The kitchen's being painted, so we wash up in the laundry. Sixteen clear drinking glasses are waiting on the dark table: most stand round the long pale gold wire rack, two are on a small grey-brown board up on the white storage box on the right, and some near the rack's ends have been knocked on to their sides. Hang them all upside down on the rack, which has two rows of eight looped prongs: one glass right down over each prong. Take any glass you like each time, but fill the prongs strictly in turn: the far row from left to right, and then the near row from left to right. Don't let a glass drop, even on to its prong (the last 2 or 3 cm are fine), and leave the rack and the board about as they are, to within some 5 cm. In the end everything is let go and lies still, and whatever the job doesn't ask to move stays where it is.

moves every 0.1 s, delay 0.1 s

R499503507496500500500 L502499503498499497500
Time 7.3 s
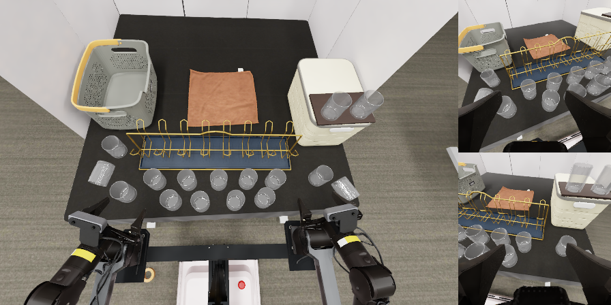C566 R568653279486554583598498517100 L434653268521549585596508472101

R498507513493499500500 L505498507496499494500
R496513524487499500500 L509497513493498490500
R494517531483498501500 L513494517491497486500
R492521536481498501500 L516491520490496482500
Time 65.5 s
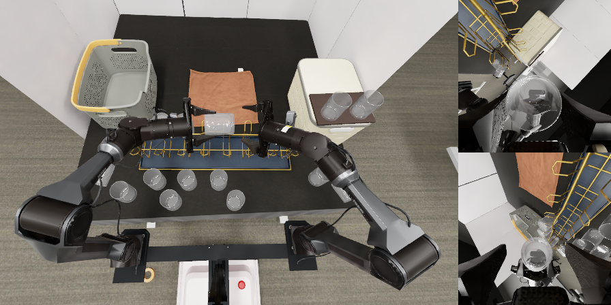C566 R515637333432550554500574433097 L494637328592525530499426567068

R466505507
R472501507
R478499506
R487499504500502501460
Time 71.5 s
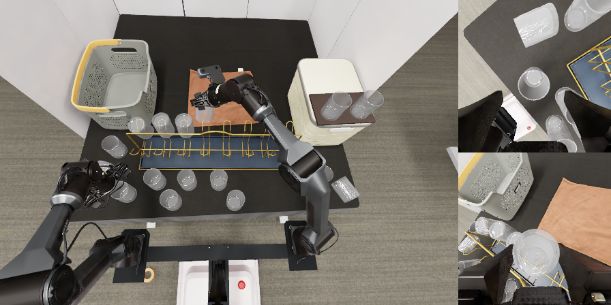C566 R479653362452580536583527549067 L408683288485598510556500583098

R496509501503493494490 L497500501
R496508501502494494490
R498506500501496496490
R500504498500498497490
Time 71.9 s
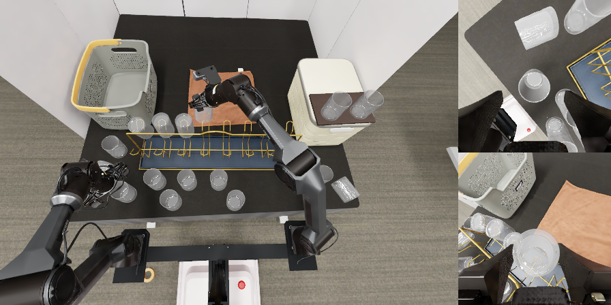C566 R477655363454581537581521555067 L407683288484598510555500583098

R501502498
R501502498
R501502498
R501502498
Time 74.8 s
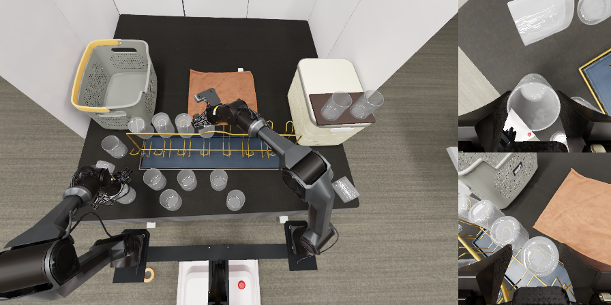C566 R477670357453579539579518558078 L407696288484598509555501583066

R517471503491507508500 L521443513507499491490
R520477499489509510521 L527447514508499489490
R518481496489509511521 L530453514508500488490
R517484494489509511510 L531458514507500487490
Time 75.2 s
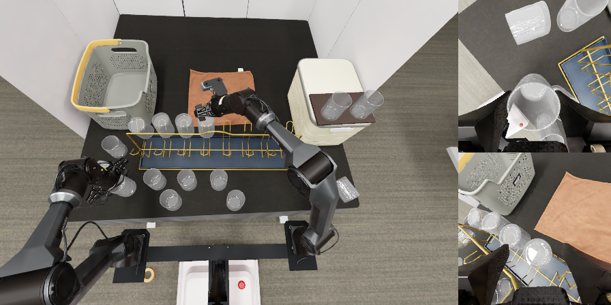C566 R481662359450578537581527552088 L411682292491599513552493585066

R512493495491506507500 L522470511506501491490
R512496494491506507500 L525472512506501490490
R514497493490507508500 L531471513507501489490
R517495492489509509500 L537466516508501486490
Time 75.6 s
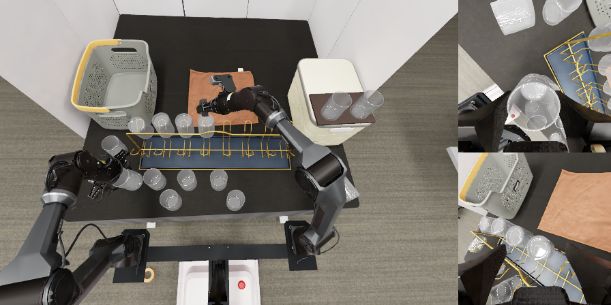C566 R485656358444576534581541541098 L419672295503598518549483585066

R518493492489509510500 L540465518509500484490
R518493491488510511500 L541466518509499483490
R517494491489509511500 L540468517508500484490
R517495490489509511500 L541469516506500483490
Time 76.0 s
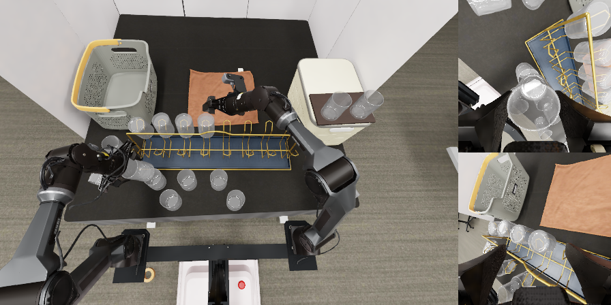C566 R491653356440573532580554528098 L430664301518595525545469584066

R518494490489509512500 L542470517505500481490
R516494492490509511500 L538474515504501483490
R516494492489510512500 L539474516504501482490
R517494491489510513500 L542473517504501480490
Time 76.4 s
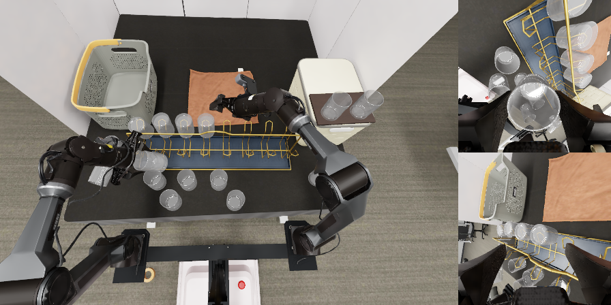C566 R497651353434569530575565513098 L441658306533590529538459583066

R515495493490509511500 L537476515503501482490
R516494493490509511500 L539475515503501481490
R518493491489510512500 L541473517504502480490
R515495492490509511500 L535475515504501483490
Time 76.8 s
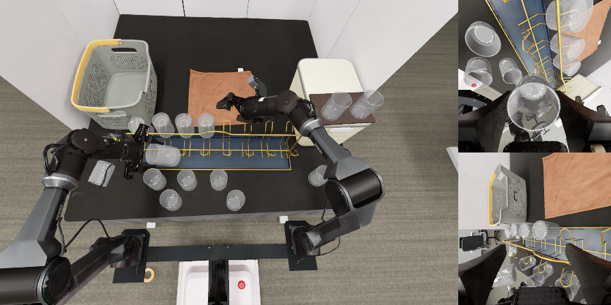C566 R502649351429564530567574498098 L451654310549582529529453583066

R515495490490509512500 L537473516505501482490
R516495488489509513500 L540472517505502480490
R514495490490508511500 L535474514504502483490
R514495490490508511500 L537472514504502482490
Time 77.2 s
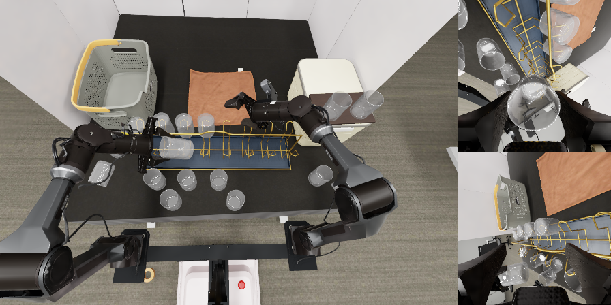C566 R508647349425558532556581483098 L461650315563572529520448583066

R516494488489509513500 L540471515504502480490
R513496489490507511500 L535473513504502482490
R513495489490507512500 L537472513504501481490
R513495488489508513500 L541470513504501480490
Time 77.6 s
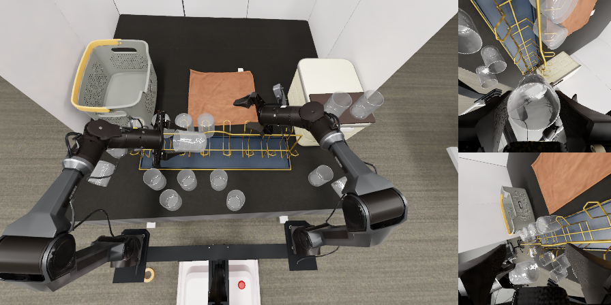C566 R513645347423553535545584472098 L470647318574561529513446583066

R512496489490507512500 L538471511504501482490
R510495489490507512500 L540471511504501482490
R510495489490507512500 L542470511504501482490
R510495488490507512500 L544470511504501482490
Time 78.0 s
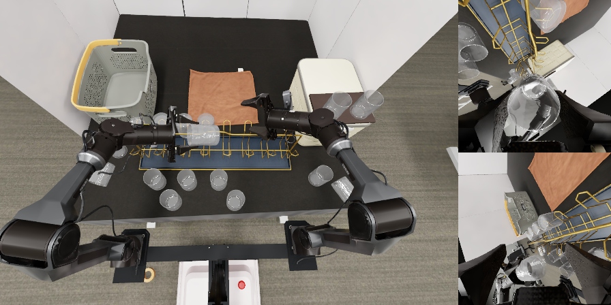C566 R519643344420547538531586458098 L482643323583547530502444583066

R506496491493504509500 L531473508504501486490
R504496491493504509500 L527475506504501489490
R504496491493505509500 L526477505504501491490
R504496491493505510500 L527477504504501492490
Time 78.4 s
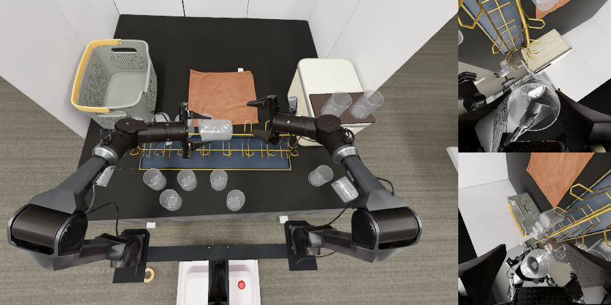C566 R522642342419542541519585450098 L491641326588538530496445583066

R503496492494504509500 L525477503504501492490
R502497494495503507500 L520478502504501493490
R498497494495503506500 L514478501504502494490
R495497493495503506500 L509478499504502494490
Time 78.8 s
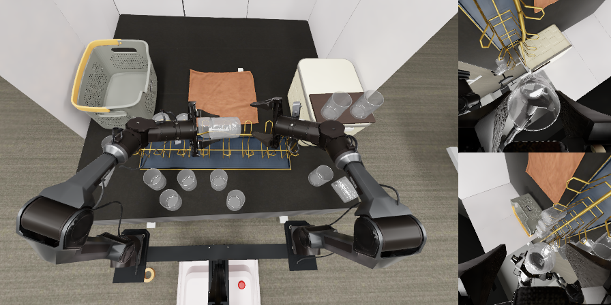C566 R523641340418539543510583445098 L497641328589535530494445583066

R494497494495503506500 L507478498504502495490
R493497494496503506500 L506479498504502495490
R492497494496503506500 L506479497504502495490
R492497494496502506500 L506479497504502495490
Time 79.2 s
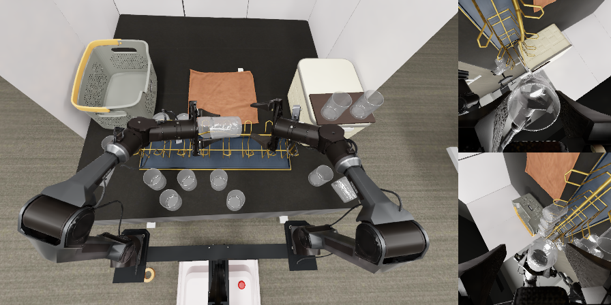C566 R522640338418536545504581442098 L497641329589535530493445583066

R495498496497501504500 L506481497504502496490
R497499498498501503500 L504486496503502497490
R498500499 L502491496
R498500499 L501495497
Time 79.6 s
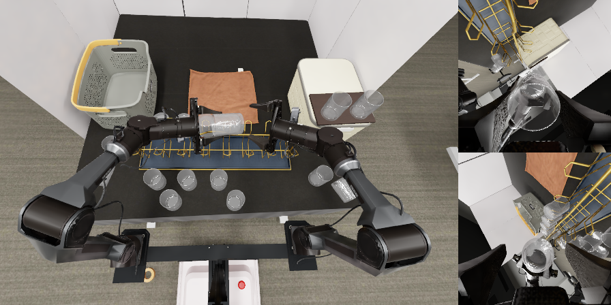C566 R521639337418535546500580440098 L499637329590531530492443581066

R498500499 L500498498
R498500499
R498500499
hold
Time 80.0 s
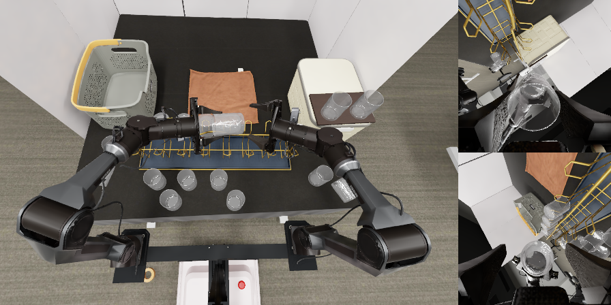C566 R521639337418534546499580440098 L499636328590530530492442581066

hold
hold
R489500497
R478500495
R472499496499500501500
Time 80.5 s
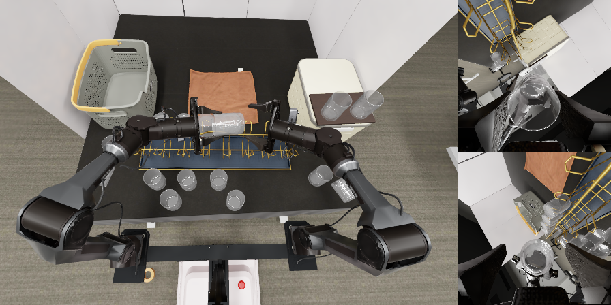C566 R520639337418534546499580440098 L499636328590530530492442581066

R472498498
R478498500
R484498503
R492498505500503500460
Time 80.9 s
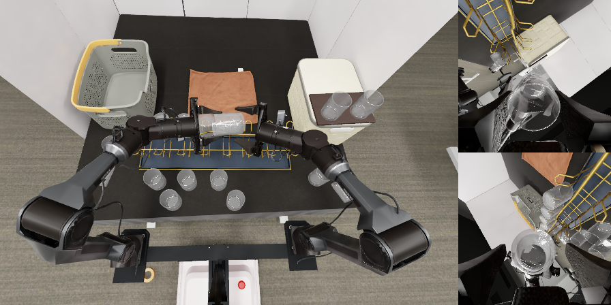C566 R509639333417533544499579439098 L499636328590530530492442581066

R497499506501503500460
R500499506501502500473
R500500504501501499490
R501501504500501499490
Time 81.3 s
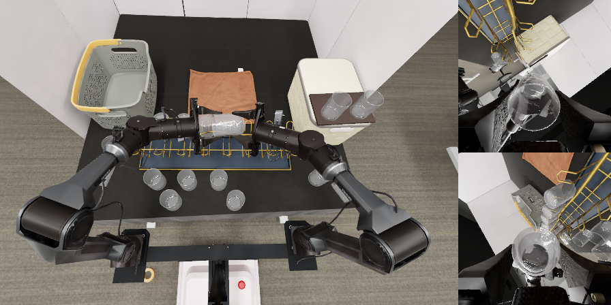C566 R508638334417533545498579439067 L499636328590530530493442581066

R501501504500501499490
R500500504 L500499501499499500528
R500500504 L500499501499499500528
R500499502 L500501501499500500518
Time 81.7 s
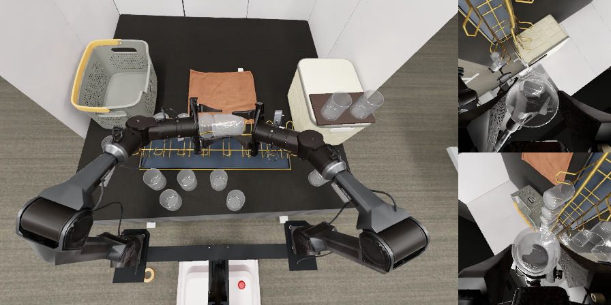C566 R507639334417533545498579438067 L499636328591530530492441581074

R500493500 L500506501
R500492499 L500507501
R500493499 L500507501
R500495499 L500506501
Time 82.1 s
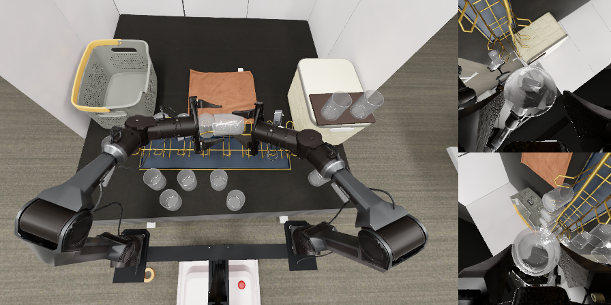C566 R508640335418535546499578438067 L499634328591528531491441580092

R509497500 L491505499
R518499501 L481502497
R526502504503498499490 L471502496500500502500
R530507507505496496490 L463501495501499504500
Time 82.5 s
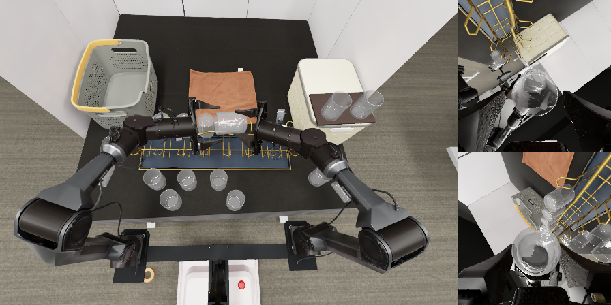C566 R511639336418533546498579438067 L496635327591529530492442581092

R523509507507493494490 L459505496503500507500
R514510507507491492490 L456510497503500511500
R508509508507491492490 L458512497503501512500
R504507509508490492490 L459516499503501514506
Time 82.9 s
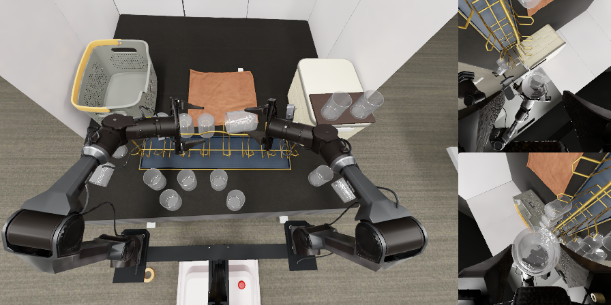C566 R518640339417535543506583445067 L483636327588535531497439579092

R501507510509490491490 L459517500504501516506
R500507509509490492490 L463515502505500516500
R498507509510490491490 L462515504506500517500
R497507510510489490490 L461516505506501518500
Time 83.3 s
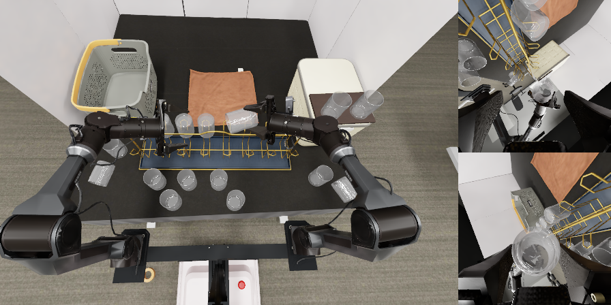C566 R518640341416538539518587454067 L472641327583547531506439579097

R497507509509490492490 L466514504506501516500
R495507508509490492490 L464515505506502517500
R494507509510489491490 L462517506506502519500
R495506508509491492490 L466515506505502517500
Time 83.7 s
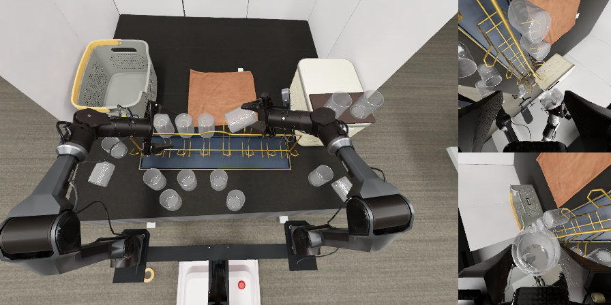C566 R516641344416542533532589469067 L460647328572562532520437575097

R494507508509490492490 L464517507504502517500
R493507508510489491490 L461518508504502518500
R493507507509490492490 L464516507503502516500
R493507508509490492490 L462516507503503517500
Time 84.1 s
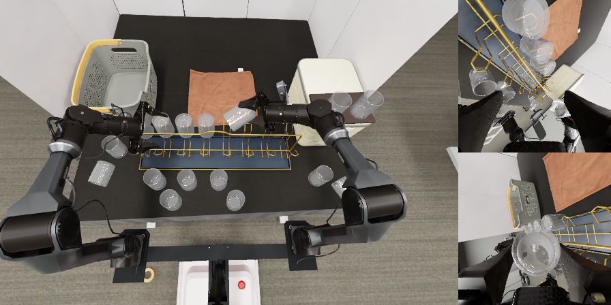C566 R514642347416546530543589483067 L449652329560573533533439572097

R492507509510489492490 L459517507503503518500
R493507508509490492490 L462515506503503517500
R493507508509490492490 L460515506503503517500
R493507508510489491490 L457514508503504518500
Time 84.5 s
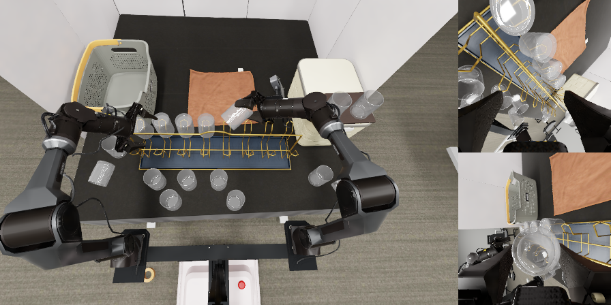C566 R512643349417550526551586496067 L439656331549581533545445570097

R493507507509490492490 L460513508502504517500
R493507508510490492490 L458513508502504518500
R493508509510490492490 L456514508502504518500
R493507508510490492490 L459513508503503517500
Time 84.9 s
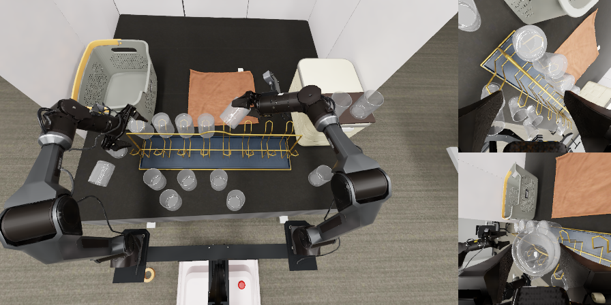C566 R510644352420555523558580513067 L426661332534589531559455567097

R493507509510490492490 L457513509503503518500
R492507509511489491490 L455513510503504519500
R493507508510490492490 L458512509503504517500
R493507508510490492490 L457514509503504518500
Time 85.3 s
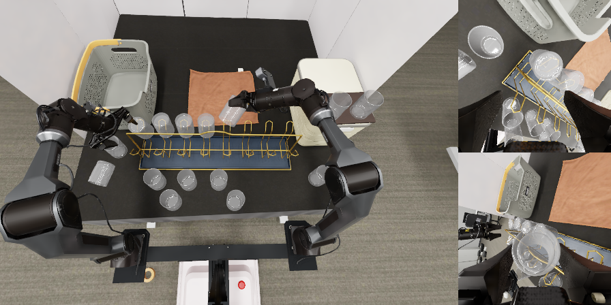C566 R507645354422560520563572529067 L414666333518594530569466564097

R493508509510490492490 L455516509502505519500
R493507509509491493490 L459515508502505518500
R493507509510490492490 L460519507501505518500
R493507509511489491490 L461523506501505519500
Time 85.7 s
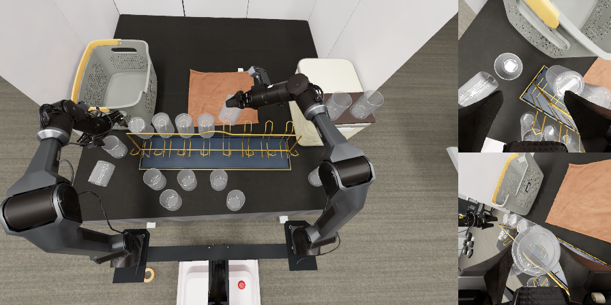C566 R505647356425564518564563544067 L402671335503595530577479560097

R493507508510490492490 L466523504501505517500
R493508508510491492490 L471524503500505515500
R494508508509491493490 L476521503500505513500
R494507508509492494490 L479519503501505511500
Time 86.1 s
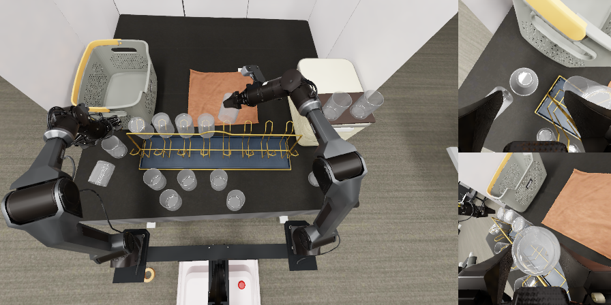C566 R503648358429568517564553556067 L393678335490595529582491556097

R495506507507493495490 L483516502501504509500
R494507507508492494490 L489510502501503506500
R494508507509492493490 L493505501501501503500
R493509507509492493490 L495503501
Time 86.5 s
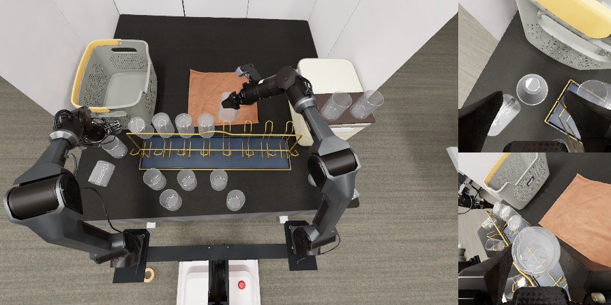C566 R501650360432571517561542567067 L389683336482594529585500553097

R495508506507494495490 L496502501
R495508505506494495490 L496502500
R495508505506494495490 L496502500
R495508505507493495490 L496502500
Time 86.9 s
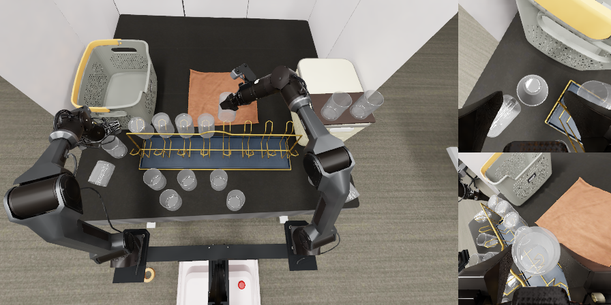C566 R500653361435574517558533574067 L388683336482594530585500553097

R495507505505495496490 L497501500
R497505504503497498490
R498503503
R499502502
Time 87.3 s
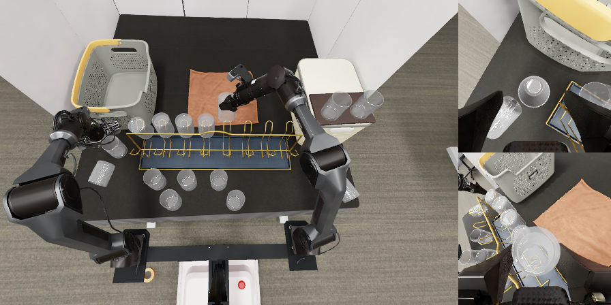C566 R499655361437576517556528578067 L388684336481593530585500553097

R499502502
R499502502
R499502502
R499502502
R499502502
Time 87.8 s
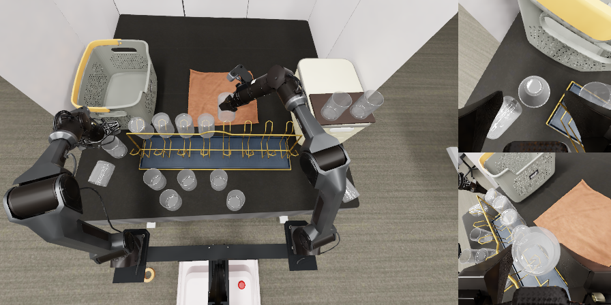C566 R499655361437576517555527579067 L387684336481593530585500553097

R499501502
hold
hold
hold
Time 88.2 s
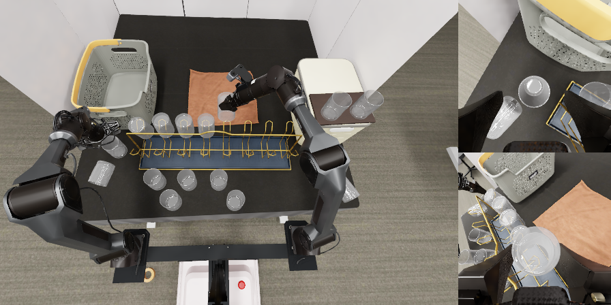C566 R499655362437576518555527579067 L387684336481593530585500553097

hold
R500514495500500499490 L500510501
R501527490 L500521502
R502536486500499499490 L500529503
R501535486500499499490 L500532503
R500520491 L500522503
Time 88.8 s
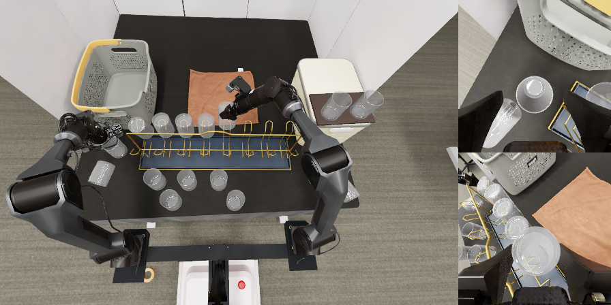C566 R500667358440578515556527579067 L387691336481594530586501552097

R500516492 L501518503
R499518492 L501517502
R499515493 L501516502
R499512494 L501514501
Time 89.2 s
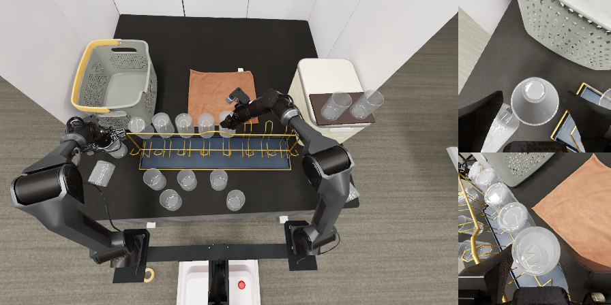C566 R500676355440579515556527579067 L387698336481594530586501551097

R499503497502500501514 L501507501501499500460
R499497499502500501511 L501503501501499500460
R499494499501500501506 L501500501501499500474
R500500496 L502500501500499500492
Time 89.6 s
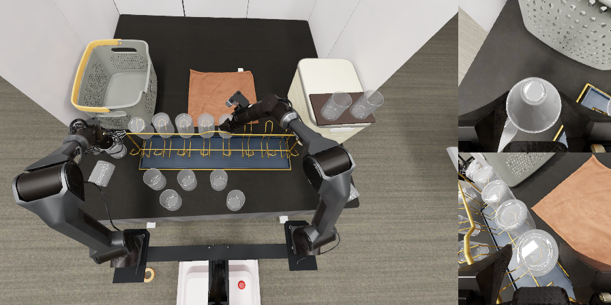C566 R500678355439577518556526579078 L387700336481593530586501552065

R500502496 L502500501500500500492
R500502496 L502500501500500500491
R500493499 L501491500
R501484502 L501481500
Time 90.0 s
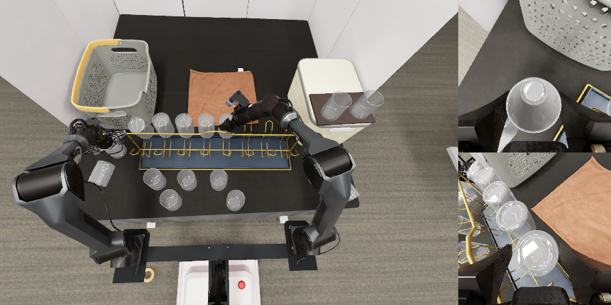C566 R500677355439577518556525579078 L387700336481593530585501552066

R501474506 L502468500500499499490
R502470508499501500500 L503455502502499497490
R505467505495505502500 L505437506506498495490
R508467502492510504500 L508427506509498492490
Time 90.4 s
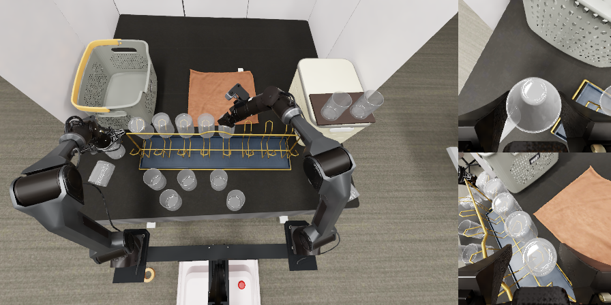C566 R498668356438576517555527579078 L388694335482595527585501553066

R509473499491512505520 L510430504509497490490
R510479498491513506520 L511436503509497489490
R510484497491512506510 L513442502508498489490
R508490497493509504500 L510456502506499492490
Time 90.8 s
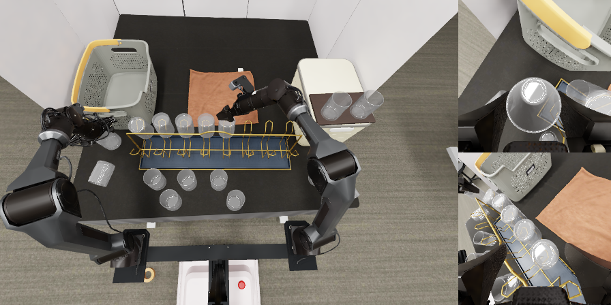C566 R500660356436575518561535571097 L390677336490594532582490556066

R507493496492509505500 L514457502507499491490
R507493494491511505500 L518454501508498489490
R508492494490512506500 L522448501509498487490
R506494496493510505500 L517456502509499490490
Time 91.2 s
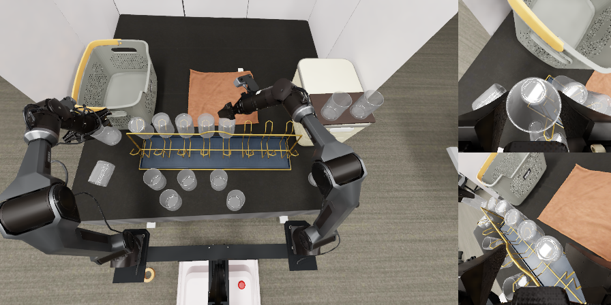C566 R501656355434573519565543562097 L394667335499594535579480558066

R507493497493511506500 L524462502508499488490
R508493496492512507500 L533466501508499485490
R508492497491513507500 L536467500508499485490
R508492496491514507500 L541469500508499483490
